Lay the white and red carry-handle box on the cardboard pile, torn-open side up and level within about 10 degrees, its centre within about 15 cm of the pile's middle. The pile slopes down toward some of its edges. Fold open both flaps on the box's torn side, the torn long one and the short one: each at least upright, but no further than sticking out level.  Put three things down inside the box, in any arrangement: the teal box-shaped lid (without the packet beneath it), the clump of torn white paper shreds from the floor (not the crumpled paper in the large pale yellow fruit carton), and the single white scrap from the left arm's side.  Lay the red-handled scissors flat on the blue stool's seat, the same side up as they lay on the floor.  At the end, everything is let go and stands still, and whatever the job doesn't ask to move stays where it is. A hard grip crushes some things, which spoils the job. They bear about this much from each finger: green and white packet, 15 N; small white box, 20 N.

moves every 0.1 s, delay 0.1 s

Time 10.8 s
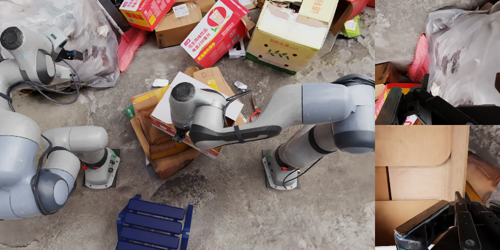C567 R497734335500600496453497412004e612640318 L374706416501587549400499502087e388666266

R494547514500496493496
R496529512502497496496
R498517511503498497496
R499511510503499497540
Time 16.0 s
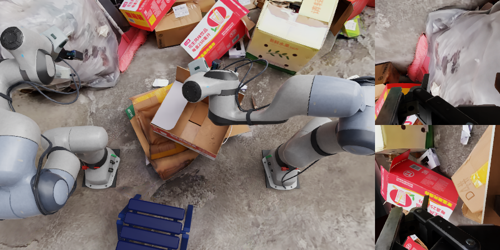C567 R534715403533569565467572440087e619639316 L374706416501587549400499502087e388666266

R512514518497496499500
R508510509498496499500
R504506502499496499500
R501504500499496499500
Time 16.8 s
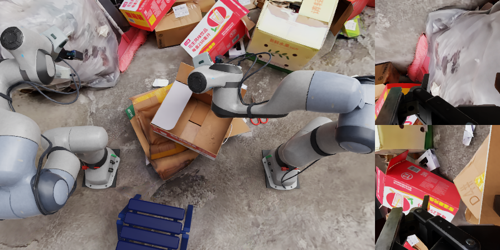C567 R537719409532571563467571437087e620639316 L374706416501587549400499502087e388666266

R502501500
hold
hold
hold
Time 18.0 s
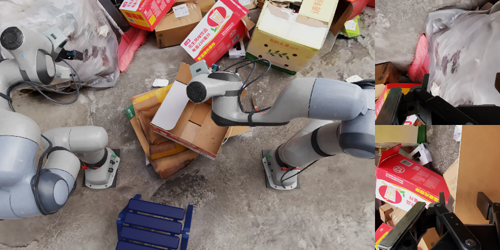C567 R530720398525574563468568434049e622640313 L374706416501587549400499502087e388666266

R469527439483491540500
R474530441481491543500
R477532439480491544500
R476532438479491544500
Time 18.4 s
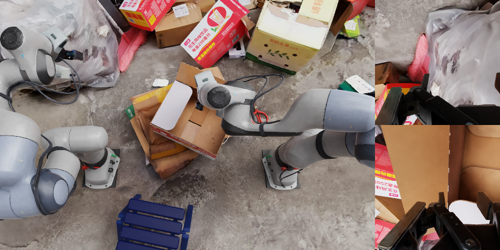C567 R517727381487585551456541420050e632641307 L374706416501587549400499502087e388666266

R477532445481492538500
R478532453483493532500
R476537473487496521500
R471543489490499512500
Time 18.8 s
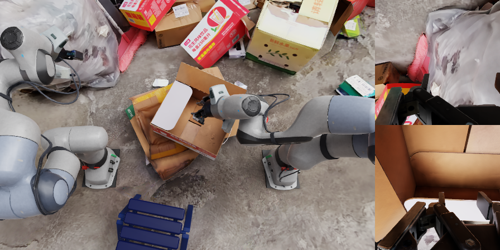C567 R509735367448578535456511411050e638642307 L374706416501587549400499502087e388666266

R464547502492501505500
R459548511493502501500
R457538513493502500500
R455526513493502500500
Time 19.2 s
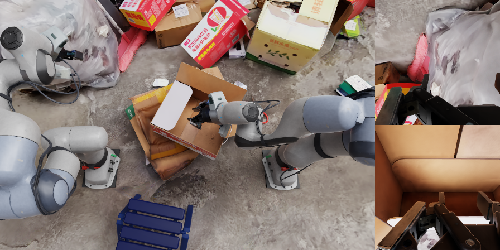C567 R504747367442575532457506410050e625640309 L374706416501587549400499502087e388666266

R458506510493502501500
R462491507494502502500
R468476504494502502500
R474469502495501500500
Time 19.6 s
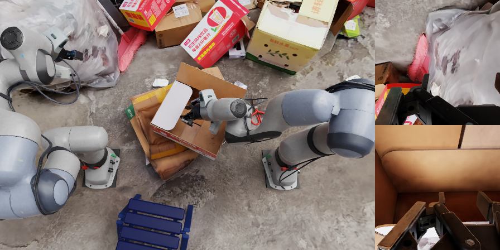C567 R495749371442575531456504410050e614640315 L374706416501587549400499502087e388666266

R473461503495501499500
R470455504495500499500
R463457508496501499500
R458461511496501499500
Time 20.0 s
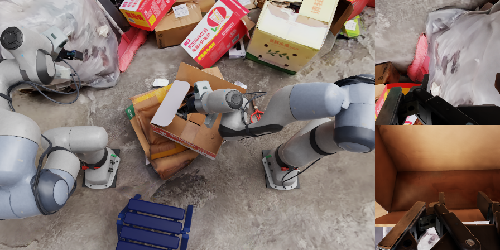C567 R489737374442575531456503410050e617639318 L374706416501587549400499502087e388666266

R453471515496501499500
R448480518496501499500
R447493520495501498500
R446502521495500498500
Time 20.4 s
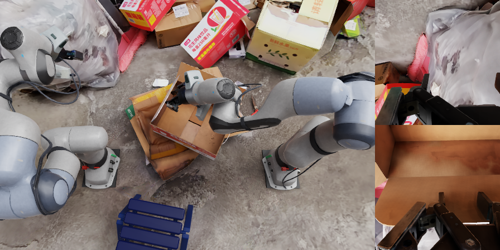C567 R479724378441574532456503410050e616639320 L374706416501587549400499502087e388666266

R449508520495501498500
R453511518495502499500
R464511512495502499500
R475511507496502499500
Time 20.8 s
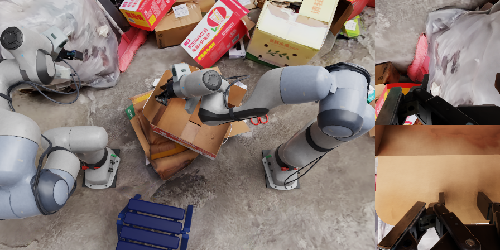C567 R468723383441575530457503410050e608640328 L374706416501587549400499502087e388666266

R484509504496502498500
R489508502497502498500
R491507501497503498500
R492508500497502498500
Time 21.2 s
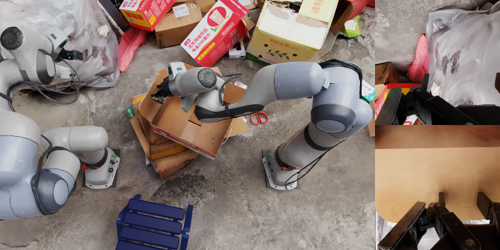C567 R465724385441575530457502410050e605641332 L374706416501587549400499502087e388666266

R492507500497502499500
R493506501
R495505501
R497503500
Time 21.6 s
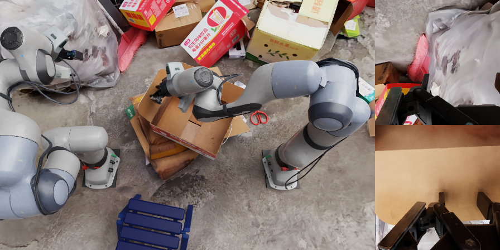C567 R463725385442576529456500410050e604642333 L374706416501587549400499502087e388666266

hold
R501498499
R502498498
R502498498
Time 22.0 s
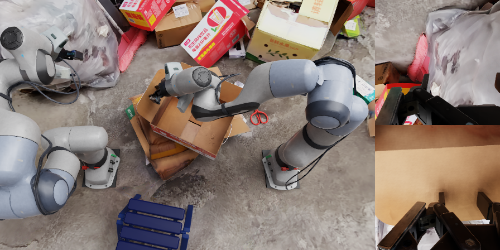C567 R462726385442577528455500410050e603642335 L374706416501587549400499502087e388666266

R502498498
R503498499
R503498500
R503498500
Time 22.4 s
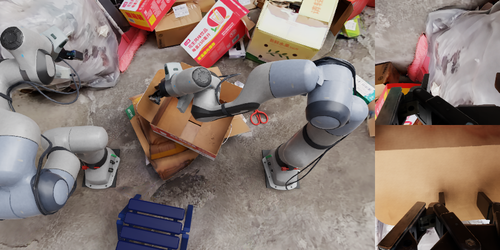C567 R462726385442577528456500410050e603642335 L374706416501587549400499502087e388666266

R503498500
R514492495500501499519
R525486490499501499519
R548478490497501497518
R568473490496501496506
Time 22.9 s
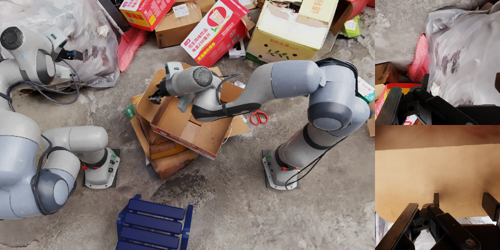C567 R464724384443577528455499411066e605642332 L374706416501587549400499502087e388666266

R585473503496501495500
R593474516496501496500
R594480527495501496500
R590486534494501497500
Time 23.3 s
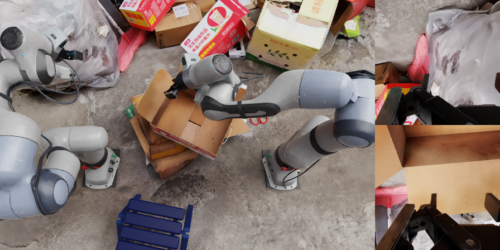C567 R485715386447581525453497412069e620639320 L374706416501587549400499502087e388666266

R583492538493501497500
R577496539492500497500
R573500540492500497500
R571502541491499498500
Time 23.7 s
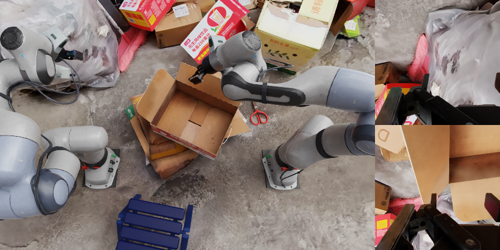C567 R511711400452585522450495414069e633640314 L374706416501587549400499502087e388666266

R571507540492499498500
R572510540492499498500
R571517536493499499500
R570522533493499499500
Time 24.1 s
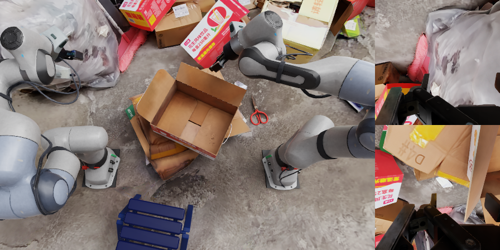C567 R534713414457589516448490415069e639641314 L374706416501587549400499502087e388666266

R568532528494499500500
R567539524495499500500
R564547521496499501500
R563552519496499501500
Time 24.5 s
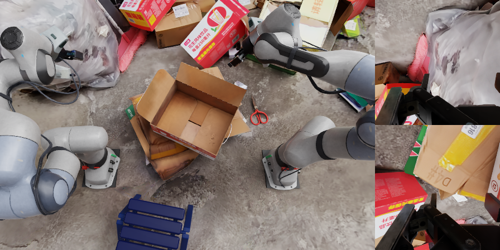C567 R556722424460591511446487417069e641641315 L374706416501587549400499502087e388666266

R561556519496499501500
R559559521497500500500
R555564523497500500500
R552568525
